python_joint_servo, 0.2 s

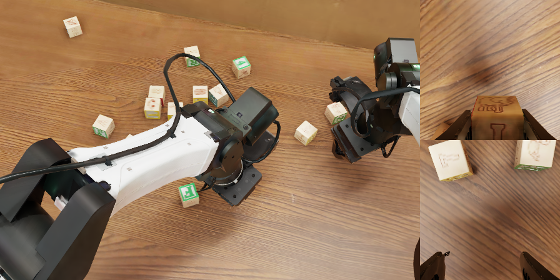R joints 11 130 110 -60 -8 -31, 474 -140 72, 17 17 -97, 68 -73 -1, 59. L joints -29 109 76 -43 -1 0, 351 50 62, 21 -13 -97, -50 -86 0, 30. Camera 2 10 819, 49 11 -87, 23 -97 0
right.servo_j([0.184, 2.263, 1.919, -1.043, -0.137, -0.540])
right.gripper.move(0.059)
left.servo_j([-0.514, 1.910, 1.330, -0.753, -0.009, 0.000])
left.gripper.move(0.030)

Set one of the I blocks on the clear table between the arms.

right.servo_j([0.177, 2.271, 1.926, -1.009, -0.157, -0.526])
right.gripper.move(0.058)
left.servo_j([-0.514, 1.910, 1.329, -0.752, -0.009, 0.000])
left.gripper.move(0.018)
